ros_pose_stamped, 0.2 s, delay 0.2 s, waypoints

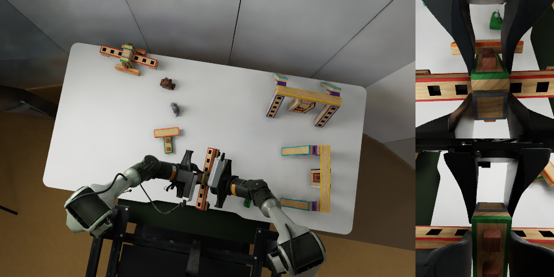R 197 -27 123, 4 70 -71, 100 -3 3, 31. L 199 3 103, 1 -70 -71, -100 3 -3, 31. Camera 210 -23 1295, 11 2 -99, 18 -98 0
right_pose: {position: {x: 0.1973, y: -0.0273, z: 0.1230}, orientation: {x: -0.659, y: -0.648, z: -0.284, w: 0.256}}
right_gripper: {position: 0.0312}
left_pose: {position: {x: 0.1988, y: 0.0031, z: 0.1034}, orientation: {x: 0.641, y: -0.667, z: 0.277, w: 0.261}}
left_gripper: {position: 0.0312}

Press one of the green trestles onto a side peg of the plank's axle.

right_pose: {position: {x: 0.1967, y: -0.0280, z: 0.1233}, orientation: {x: -0.657, y: -0.652, z: -0.279, w: 0.256}}
right_gripper: {position: 0.0488}
left_pose: {position: {x: 0.2014, y: 0.0442, z: 0.0934}, orientation: {x: 0.683, y: -0.641, z: 0.262, w: 0.234}}
left_gripper: {position: 0.0000}
